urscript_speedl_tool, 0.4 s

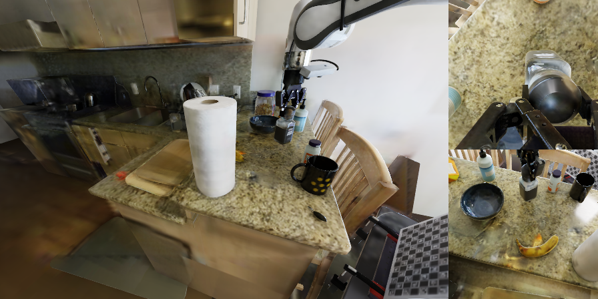R 260 208 614, 2 100 -1, -89 1 -46, 56. Camera 378, -1 53 85, 100 2 0

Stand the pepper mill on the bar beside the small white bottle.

speedl(in_tool([0.072, -0.151, 0.012, 0.00, 0.00, 0.00]), a=5)
rq_move(207)
